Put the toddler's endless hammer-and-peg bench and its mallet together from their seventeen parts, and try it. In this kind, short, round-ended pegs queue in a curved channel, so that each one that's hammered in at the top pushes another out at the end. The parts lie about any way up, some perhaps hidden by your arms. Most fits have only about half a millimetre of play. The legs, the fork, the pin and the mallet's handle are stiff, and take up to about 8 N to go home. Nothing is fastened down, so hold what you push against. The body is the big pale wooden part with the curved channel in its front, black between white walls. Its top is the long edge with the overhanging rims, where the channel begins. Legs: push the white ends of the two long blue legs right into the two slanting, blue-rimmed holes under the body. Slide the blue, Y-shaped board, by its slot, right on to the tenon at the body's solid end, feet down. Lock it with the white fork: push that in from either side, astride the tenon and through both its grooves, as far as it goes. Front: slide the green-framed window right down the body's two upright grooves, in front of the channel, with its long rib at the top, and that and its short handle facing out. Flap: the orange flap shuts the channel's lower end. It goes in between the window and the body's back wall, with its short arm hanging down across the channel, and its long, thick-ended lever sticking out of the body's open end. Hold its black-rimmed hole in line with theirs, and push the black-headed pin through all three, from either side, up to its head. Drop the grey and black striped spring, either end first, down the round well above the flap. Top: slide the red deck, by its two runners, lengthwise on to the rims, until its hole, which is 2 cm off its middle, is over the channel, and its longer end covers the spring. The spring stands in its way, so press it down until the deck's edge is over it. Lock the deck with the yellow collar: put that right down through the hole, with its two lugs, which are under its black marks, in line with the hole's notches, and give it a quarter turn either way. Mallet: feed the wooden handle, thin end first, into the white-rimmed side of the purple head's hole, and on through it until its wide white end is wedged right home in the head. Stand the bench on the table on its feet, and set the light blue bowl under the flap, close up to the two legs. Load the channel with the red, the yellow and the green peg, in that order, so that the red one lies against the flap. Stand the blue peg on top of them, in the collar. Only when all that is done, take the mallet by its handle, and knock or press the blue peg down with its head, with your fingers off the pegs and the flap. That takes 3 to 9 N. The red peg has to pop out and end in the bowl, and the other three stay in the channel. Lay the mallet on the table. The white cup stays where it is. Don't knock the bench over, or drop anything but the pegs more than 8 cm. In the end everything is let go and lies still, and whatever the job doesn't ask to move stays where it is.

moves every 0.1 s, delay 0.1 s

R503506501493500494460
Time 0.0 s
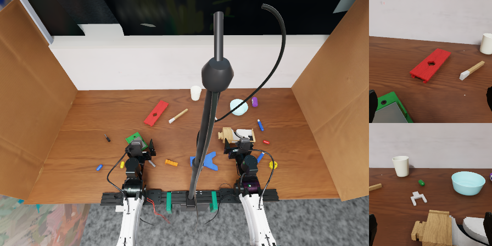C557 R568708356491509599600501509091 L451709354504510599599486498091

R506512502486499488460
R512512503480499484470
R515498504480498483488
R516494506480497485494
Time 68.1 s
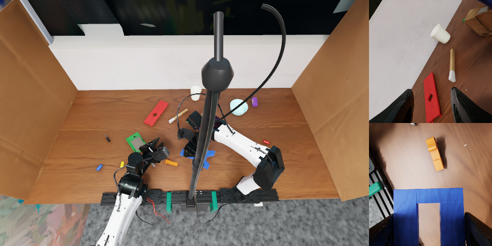C557 R505707340457590496553529580056 L477698347550516585544580460031

R494477565506544505490 L531497489514525533500
R496475565507543507490 L531497488515525532500
R498473559508540509490 L531497487516525531500
R499472555508536510490 L530497487517525529500
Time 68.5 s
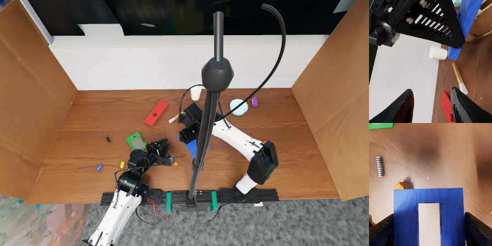C557 R503705359459589520580525555056 L485694342564519574508595469031

R499472545507527511490 L528497488516523526500
R498471538508520511490 L526498488514522523500
R498475524506512509490 L522499491509518517500
R497477514505507507490 L519500493505514512500
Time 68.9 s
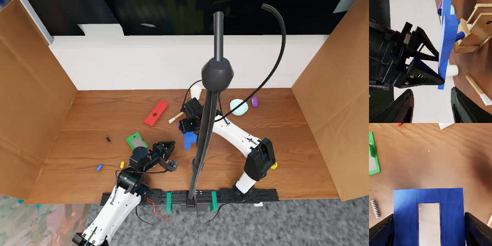C557 R503703370461586533589526538056 L492691338574522564482598487031

R496479510504504506490 L514503496501509508500
R496479509504503506490 L510506499498506506500
R496480508504503506490 L507507502496503505500
R496480507504503506490 L506508503495502504500
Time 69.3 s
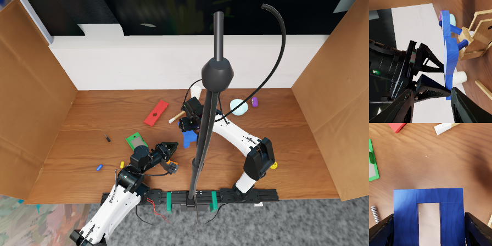C557 R503702371461585535589527536056 L494690337576522560477597493031

R497482506503502506490 L506508503495502504500
R499487503502501504490 L506508503495502503500
R499491501501500503490 L505507502496502503500
R499493499 L503504501
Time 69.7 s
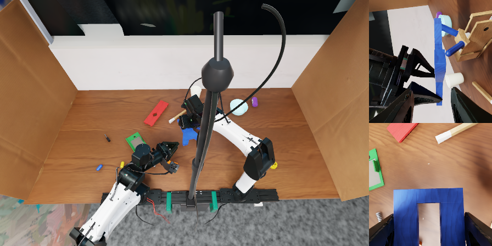C557 R503699373459583537590528534056 L495691337576526559475596490031

R499493498 L502501500
R499495498
R499495498
R499497499
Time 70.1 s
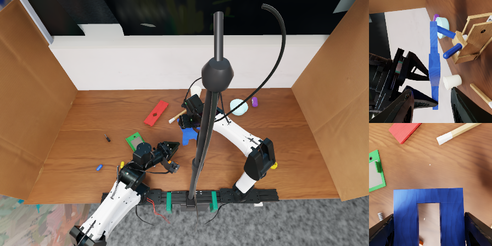C557 R502698373458583538589529535056 L495692337577527558474596489031

hold
hold
hold
L507503506500499501500
L514506512500499502500
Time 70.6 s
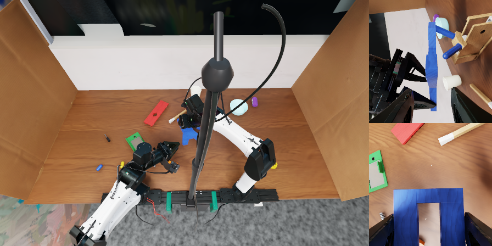C557 R502698373457582538589530535056 L496692337578528557474596489031

L517508517
L515509520500496501500
L513508518500496500500
L511509516499496500500
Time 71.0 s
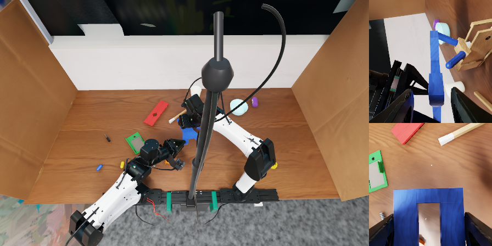C557 R502698373457582538589530535056 L503693342578528555472596491031

L505508511499496500500
L500506507499496500500
L497502504500496499500
L497501503500496499500
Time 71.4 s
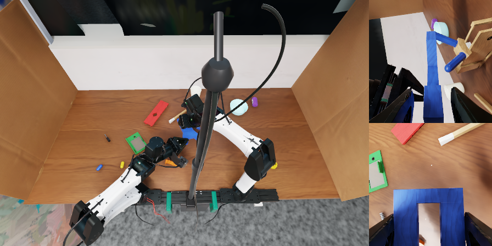C557 R502697373457582538589530535056 L505695344578530556471595490031

L497501503500497499500
L497501503500497498500
L497502502499497499500
L497505501
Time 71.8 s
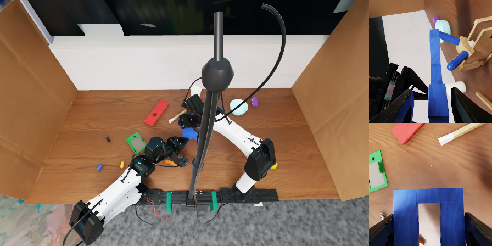C557 R502697373457582538589530535056 L505694345577528557472596491031

L498507500
L499507499
L499506499499500501469
L500504499499501501469
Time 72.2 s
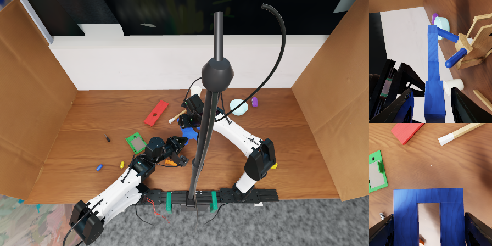C557 R502697373457582538589530535056 L505695345576529558472595489012

L500504499499501501489
L500503499499501500489
L500502499500500500489
L500503499
L500503500
L500503500
L500503499
L500503499
L500503500
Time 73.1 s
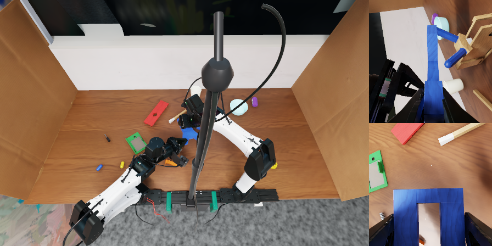C557 R502698373458582538589530535056 L505695345576528558472596490012

L500503500
hold
R500500500500500500514
R500500500500500500512
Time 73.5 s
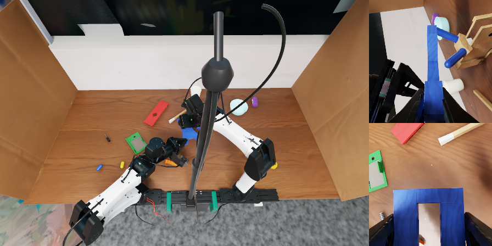C557 R502697373457582538589530535058 L505695345576528558472596489012

R501500500500500500509
L501487502503500498490
L501486502503500498490
L502486502503500498490
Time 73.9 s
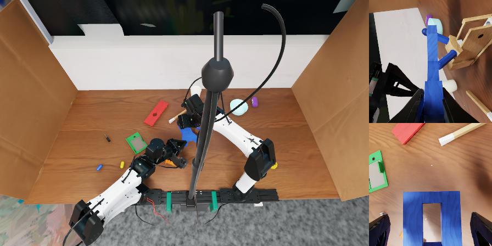C557 R502697373457582538589530535068 L504699344575532558471595487012

R506487492498501502500 L502486502503500498490
R512474484496502503500 L502486502503500498490
R514476492487510509500 L501489502503500498490
R511485506480518515500 L501493501
R511505518473524517500 L501496501
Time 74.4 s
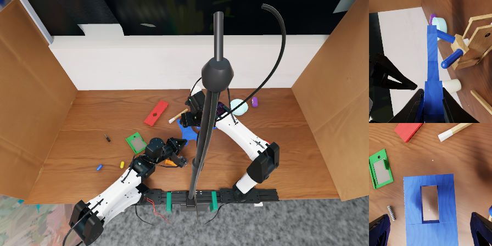C557 R508688371455582535589539525068 L505696345576529558472595489012

R509520521469525516500 L501497501
R509528523467524515500 L500498500
R510526523467524516500
R511523524469524517500
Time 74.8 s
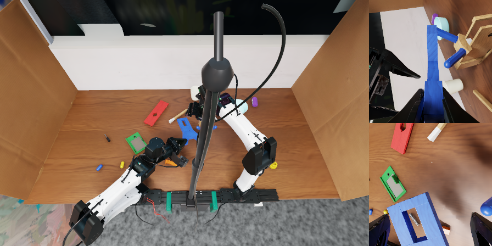C557 R513692380450583525583554487068 L505695345576528558473596489012

R512522523469524517500
R513522522469524517500 L502502499498501500490
R515522523469524517500 L503502498497502499490
R517522523469524518500 L511494504490503496490
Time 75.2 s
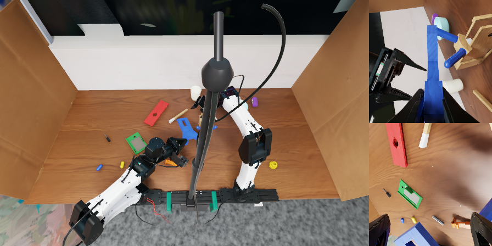C557 R520697389443580518565558451068 L505695345576528558473596489012

R518522523469524518500 L520485510483505493490
R520523522469523519500 L529477520475506491490
R521523522469523520500 L532475527470506490490
R524525521469523520500 L533477536468505489490
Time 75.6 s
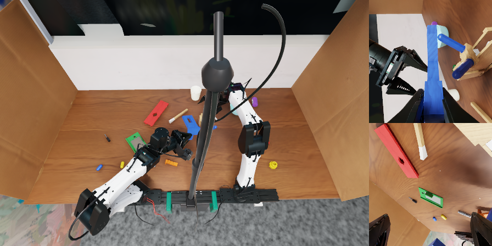C557 R529701398434573514539550422068 L513690353579536549476593471012

R525526521469523521500 L534477540468505488490
R527531520470523521500 L532485545466504488490
R529536520471522521500 L530491547465504489490
R528546517474519520500 L525499550464504489490
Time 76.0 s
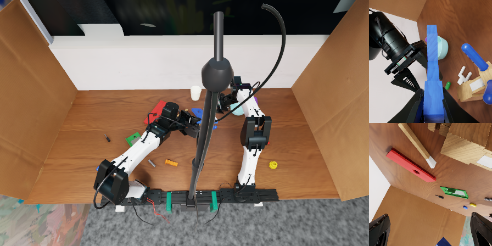C557 R540708406425564516508532406068 L524683371584541536485581444012

R527556512475517519500 L523504552465504488490
R522561503479513515500 L518512553464503487490
R518563495480510512500 L514518552463503488490
R508547491485505508500 L508526551462503488490
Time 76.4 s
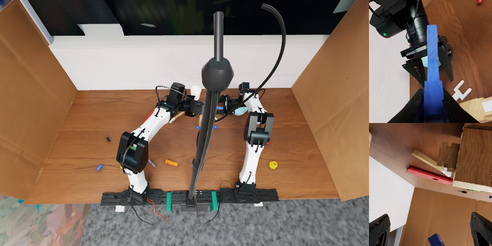C557 R550721412420556521488519403068 L531686392588541523493560420012

R501532490488502506500 L504530551463503487490
R496522491491500505500 L498537547462503487490
R495520491492500504500 L493542544461503487490
R495521491492500504500 L486546540462502487490
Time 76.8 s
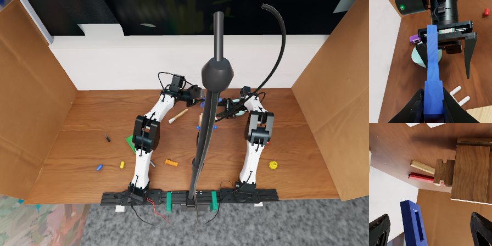C557 R552723411419555520486515402068 L532698412592537510499530405012

R496521491492500504500 L480548537463501486490
R496519493493499503500 L480539519471501489490
R497513495496499502500 L481529502479501492490
R498505497 L490512487489502494490
